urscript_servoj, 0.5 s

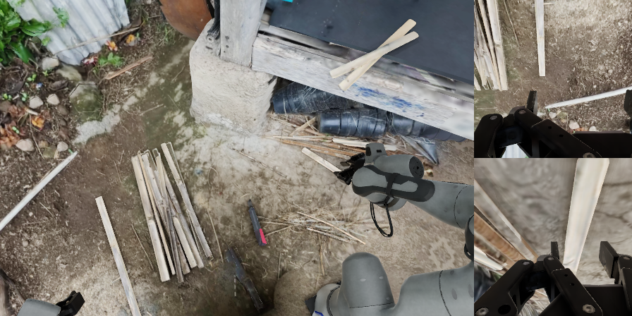R joints 70 -38 -122 -148 -12 175 -73, 407 -589 49, 47 20 -86, -43 90 -3, 46. L joints 3 -63 9 -161 4 125 7, 345 369 396, 46 -1 -89, -1 100 -1, 88. Camera 144 -8 1271, 36 -18 -91, -45 -89 0
servoj([1.2223, -0.6614, -2.1323, -2.5812, -0.2083, 3.0539, -1.2764]) # right
rq_move(120) # right
servoj([0.0535, -1.1062, 0.1549, -2.8172, 0.0707, 2.1847, 0.1285]) # left
rq_move(0) # left

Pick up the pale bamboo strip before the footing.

servoj([1.2791, -0.6977, -2.1972, -2.5666, -0.2198, 3.0933, -1.2873]) # right
rq_move(121) # right
